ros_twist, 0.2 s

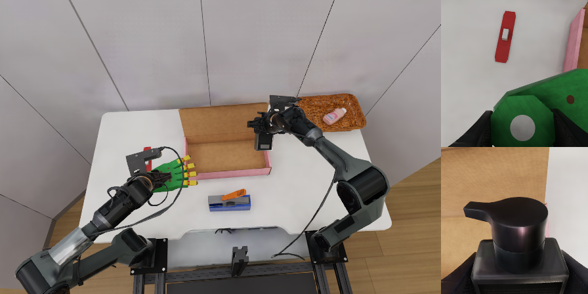R 375 -139 236, 45 16 -88, 1 -99 -17, 60. L 190 263 249, 50 14 -85, 27 -96 1, 46. Camera -147 23 1051, 48 0 -88, -4 -100 -2

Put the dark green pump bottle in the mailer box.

right_twist: {linear: {x: 0.025, y: 0.127, z: -0.023}, angular: {x: -0.21, y: 0.25, z: 0.05}}
right_gripper: {position: 0.019}
left_twist: {linear: {x: -0.025, y: 0.023, z: -0.142}, angular: {x: 0.03, y: 0.04, z: 0.01}}
left_gripper: {position: 0.001}
